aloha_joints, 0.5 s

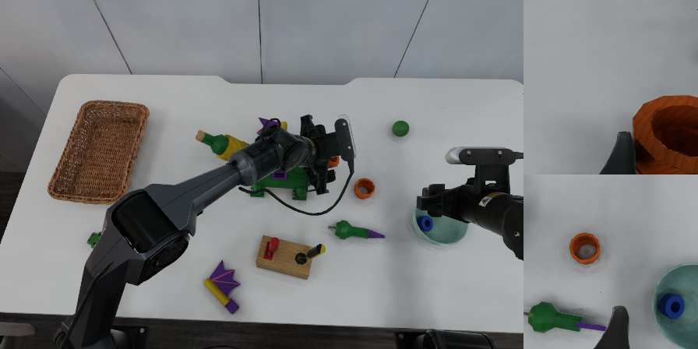R joints -5 55 -43 3 46 -6, 256 -320 249, 56 2 -83, 1 -100 -2, 69. L joints -47 127 -101 -5 32 41, 388 -124 152, 38 -48 -80, -93 -19 -32, 70. Camera -3 -1 855, 44 3 -90, 1 -100 -3
[-0.815, 2.220, -1.769, -0.086, 0.550, 0.717, 0.70, -0.088, 0.964, -0.753, 0.044, 0.810, -0.113, 0.70]

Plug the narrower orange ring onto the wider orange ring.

[-0.677, 1.897, -1.539, -0.090, 0.642, 0.632, 0.71, 0.021, 1.644, -0.873, 0.323, 0.557, -0.851, 0.68]
